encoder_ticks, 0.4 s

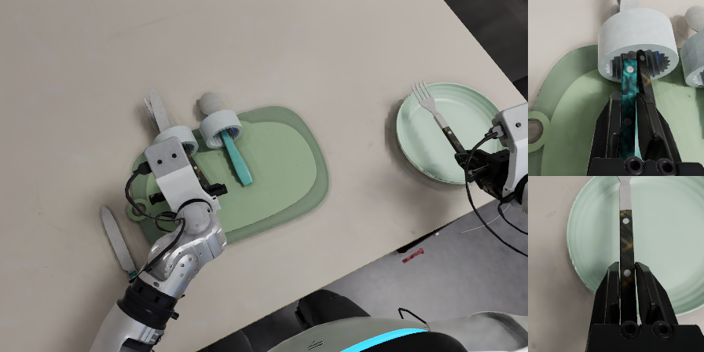R joints 64 -88 -22 -8 90 1 11, 217 -360 65, 75 0 -66, -3 -100 -3, 12. L joints -38 30 -47 -4 -76 27 61, 377 65 40, 82 -1 -57, -2 -100 -1, 12. Camera 86 39 675, 34 -14 -93, -38 -92 0
2777,1043,1796,1957,3072,2059,2169,12,1616,2395,1518,2005,1183,2352,2746,12

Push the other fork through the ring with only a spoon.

2807,1064,1755,1768,3052,2064,2022,0,1614,2394,1519,2008,1188,2350,2741,27
